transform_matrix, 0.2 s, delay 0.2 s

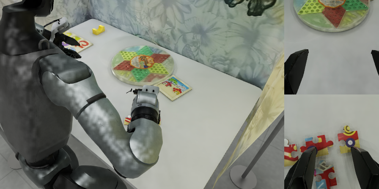R 209 -177 26, 47 25 -85, 44 -90 -1, 43. L 234 187 127, 65 -48 -58, -59 -81 1, 81. Camera -156 -451 579, 55 46 -70, 64 -77 0
right matrix: 0.761 0.445 0.472 0.209 0.370 -0.896 0.247 -0.177 0.532 -0.013 -0.846 0.026; gripper: 0.043
left matrix: 0.478 -0.588 0.652 0.234 -0.336 -0.809 -0.483 0.187 0.812 0.012 -0.584 0.127; gripper: 0.081

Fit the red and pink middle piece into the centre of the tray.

right matrix: 0.683 0.573 0.453 0.180 0.473 -0.820 0.323 -0.184 0.556 -0.006 -0.831 0.029
left matrix: 0.479 -0.588 0.652 0.233 -0.336 -0.809 -0.483 0.187 0.811 0.012 -0.585 0.127; gripper: 0.082
